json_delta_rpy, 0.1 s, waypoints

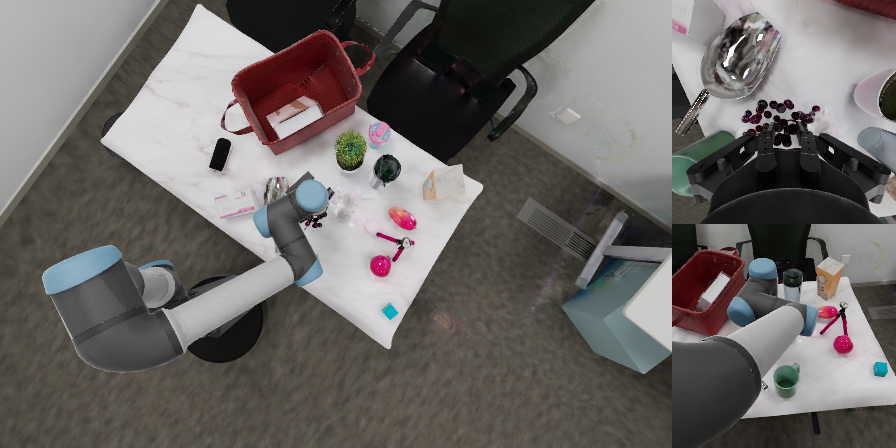R 326 452 110, -1 -1 -100, 57 82 -1, 33. Camera 401 364 1154, 0 4 -100, 98 21 1

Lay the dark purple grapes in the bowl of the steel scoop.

{"arm": {"position": {"x": -22.8, "y": 1.7, "z": 6.7}, "rotation": {"roll": 0.4, "pitch": -0.4, "yaw": 12.8}, "grip": 0.00}}
